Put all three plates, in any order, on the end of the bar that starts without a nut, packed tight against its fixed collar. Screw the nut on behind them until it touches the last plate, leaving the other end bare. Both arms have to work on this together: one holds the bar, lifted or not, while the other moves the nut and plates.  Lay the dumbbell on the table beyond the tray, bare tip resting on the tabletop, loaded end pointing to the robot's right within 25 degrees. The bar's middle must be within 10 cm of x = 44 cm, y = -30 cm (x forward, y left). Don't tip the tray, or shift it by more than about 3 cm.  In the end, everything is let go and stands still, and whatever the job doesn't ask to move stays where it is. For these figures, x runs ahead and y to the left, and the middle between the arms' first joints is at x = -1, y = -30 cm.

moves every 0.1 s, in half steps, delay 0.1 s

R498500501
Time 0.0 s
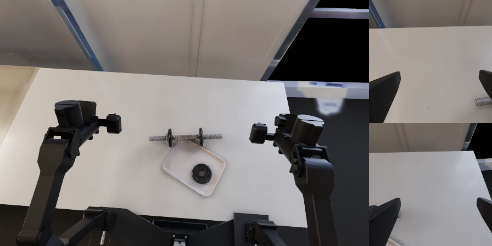C565 R581651322505566575600501493087 L427655333504565576600501494086

R495502503498502504500
R490506507497504509500
R485508513496506512500
R479512515494508516500
R474512518492510520500
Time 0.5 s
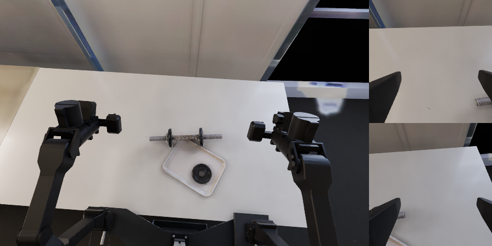C565 R578653324503568573599506490087 L427655333504565576600501494086

R469514522492512523500
R463520523490514524500
R457522525488516528500
R454526525486518529500
R449526525486520529500
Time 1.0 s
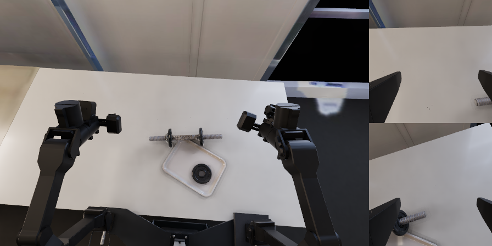C565 R569658329497574567594525476087 L427655333504565576600501494086

R443530527483520529500
R439536525482524530500
R437536522481526528500
R433538520481526528500
R429540517479528526500
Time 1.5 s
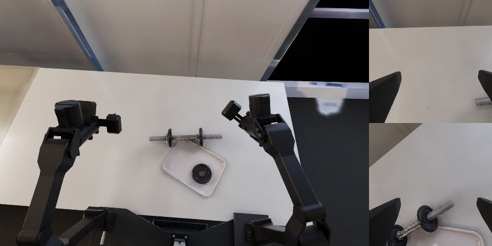C565 R554667335491582556579541453087 L427655333504565576600501494086

R430544515478528525500
R429546510477530523500
R430548507478530520500
R426548503479530519500
R427550500480532516500
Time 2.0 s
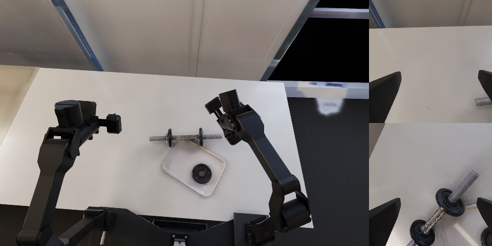C565 R537679337487589543555543428087 L427655333504565576600501494086

R430548497480530514500
R432548494481530511500
R437546490482528510500
R442544489484528509500
R446542489486526507500
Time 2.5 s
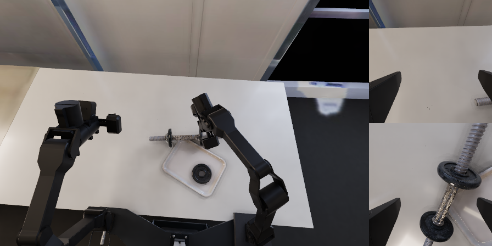C565 R520691335488594532530534411087 L427655333504565576600501494086

R451540485486524505500
R456534486488522504500
R464530486491520504500
R468528488492516503500
R473522489494512502500
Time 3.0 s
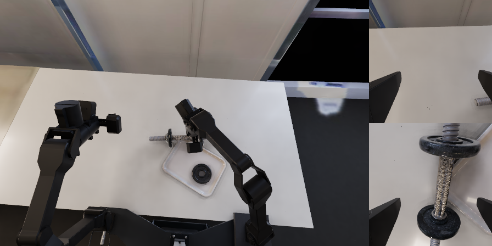C565 R509701332490596524511525404087 L427655333504565576600501494086

R481514494496510501500
R491506497497506499500
R496502498
hold
hold
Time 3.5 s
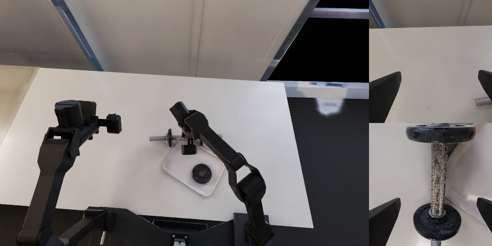C565 R506704331491597522505522403087 L427655333504565576600501494086

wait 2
R498510504501500502474
R497520507502500503474
R500530507501500504487
R500532507499500503509
R499530506499500503500
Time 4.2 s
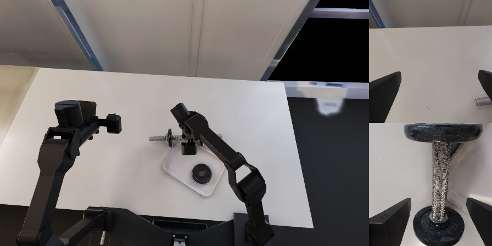C565 R505708332490597523505524403062 L427655333504565576600501494086

R498526504
R499518503499500503500
R499516506499500503488
R498518504500500500488
R498516504500500500495
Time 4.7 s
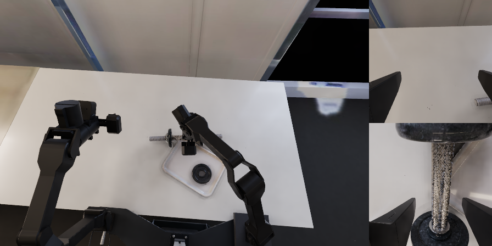C565 R505713333488597523504524403047 L427655333504565576600501494086

R499516503500500500506
R498516501
R499514503
R499514503
R499512503
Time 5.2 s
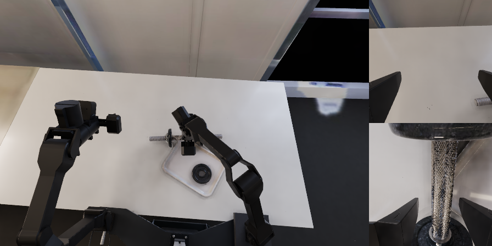C565 R505716334488596523504524403046 L427655333504565576600501494086

R498512501
R498510501
R498508501
R499508503
R499510503
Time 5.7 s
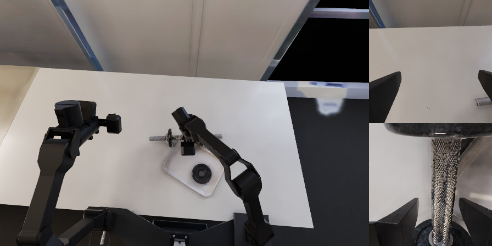C565 R504719334488596523504524403046 L427655333504565576600501494086

R499510503
R499510503
R499510503
R498510501
R498508501
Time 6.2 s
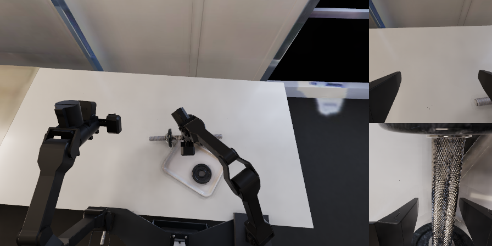C565 R504721335488596523504524403046 L427655333504565576600501494086

R500504500500498500460
R500502500500498500460
R502504499499500498468
R500500500500502500480
R498500501500500500481
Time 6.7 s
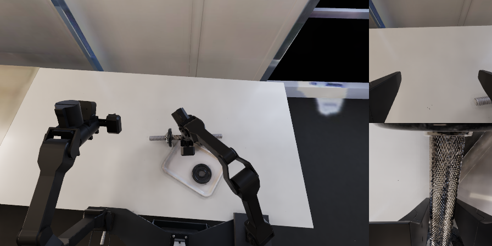C565 R504722335488597523505524403021 L427655333504565576600501494086

R502500499500500500481
R500500500
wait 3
L501500502
L504504502497498495500
L511506505495496489500
